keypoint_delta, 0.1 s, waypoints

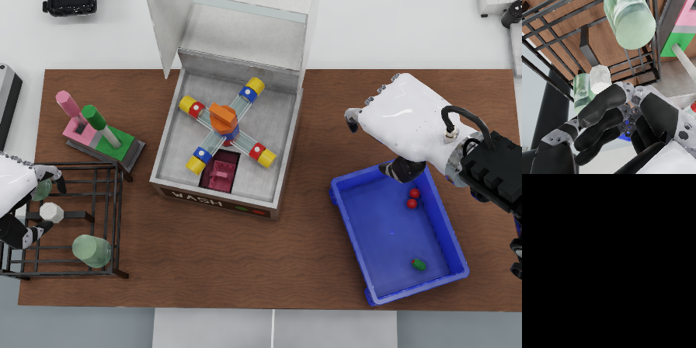R 115 719 228, -44 89 -11, -60 -20 77, 51, tips -57 105 188, -62 177 204, -63 120 151, -83 124 141, -103 129 132. L -298 778 167, 56 82 -10, 34 -12 93, 39, tips 36 109 188, 38 183 198, 43 127 147, 64 131 139, 85 135 132. Camera 976, -3 96 26, 100 3 0

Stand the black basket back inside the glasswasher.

R514500502491495499499498495t500501500i500500500 L490509498499501505494501494t500501500i500498500m500500500
